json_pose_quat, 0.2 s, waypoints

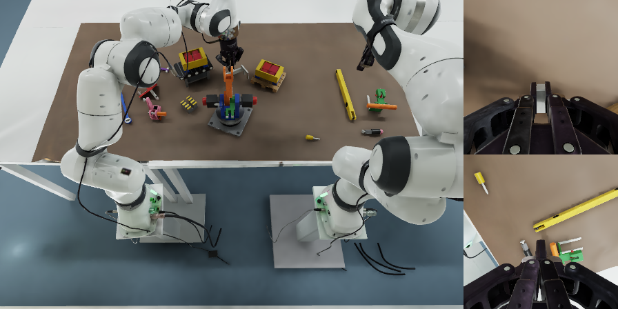R 370 -423 273, 0 1 -100, 93 -36 0, 0. L 588 34 35, -15 -7 -99, 46 -89 0, 12. Camera -294 6 982, 42 2 -91, 1 -100 -2
{"right": {"position": [0.370, -0.423, 0.273], "rotation": [0.003, -0.824, -0.567, -0.003], "gripper": 0.000}, "left": {"position": [0.588, 0.034, 0.035], "rotation": [0.019, 0.969, 0.235, -0.081], "gripper": 0.012}}

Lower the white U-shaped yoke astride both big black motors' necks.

{"left": {"position": [0.565, 0.051, 0.044], "rotation": [0.019, 0.932, 0.356, -0.058], "gripper": 0.000}}
